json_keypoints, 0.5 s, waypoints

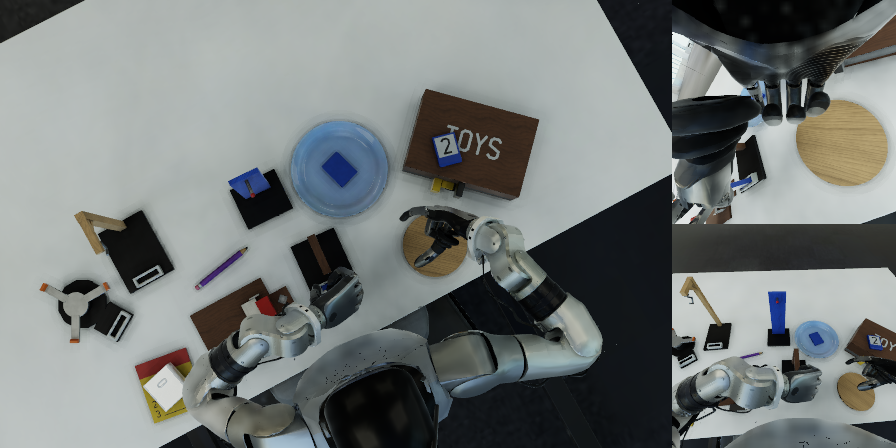R 174 -168 103, -20 86 -46, -82 12 57, 79, tips -15 -46 139, -18 -143 132, 5 -76 88, 19 -80 86, 30 -85 75. L 168 -13 101, 50 0 -86, -22 -97 -13, 52, tips -6 66 137, -7 131 135, 7 79 84, 22 81 85, 36 82 77. Camera 183 -22 1339, 6 -3 -100, -40 -92 0
{"right": {"points": [197.7, -271.7, 158.6, 214.4, -173.9, 74.8, 133.5, -162.3, 131.0], "thumb": [-14.7, -45.5, 138.9], "index": [-17.9, -142.6, 131.8], "middle": [5.1, -75.9, 87.6], "ring": [19.2, -79.6, 85.6], "little": [30.3, -84.9, 75.1]}, "left": {"points": [108.0, -12.9, 204.9, 160.4, -47.5, 96.5, 176.4, 21.6, 105.8], "thumb": [-6.2, 65.6, 137.3], "index": [-7.3, 131.3, 134.5], "middle": [6.7, 78.7, 84.5], "ring": [21.6, 81.0, 84.6], "little": [35.6, 81.9, 77.0]}}

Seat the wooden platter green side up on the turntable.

{"right": {"points": [206.1, -282.7, 152.8, 214.9, -207.7, 46.2, 135.9, -182.1, 107.7], "thumb": [-14.5, -46.3, 139.0], "index": [-17.5, -141.8, 132.2]}, "left": {"points": [109.6, -12.0, 206.1, 162.3, -48.2, 97.7, 178.2, 25.2, 107.4], "thumb": [-5.9, 66.5, 137.1], "index": [-7.3, 131.2, 134.6]}}
